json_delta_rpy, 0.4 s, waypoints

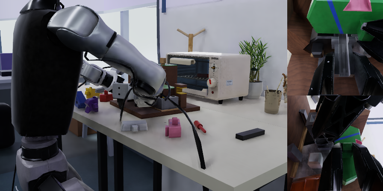R 318 104 79, 46 89 2, 0 -2 100, 14. L 312 128 48, 87 -7 -48, -8 -100 1, 22. Camera -232 -733 236, 55 81 -19, 83 -56 0

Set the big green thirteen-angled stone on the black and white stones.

{"right": {"position": {"x": 1.4, "y": -2.0, "z": -5.9}, "rotation": {"roll": -0.8, "pitch": 0.2, "yaw": -0.3}, "grip": 0.00}, "left": {"position": {"x": -0.2, "y": 0.1, "z": 0.0}, "rotation": {"roll": 0.1, "pitch": 0.0, "yaw": 0.0}, "grip": 0.11}}
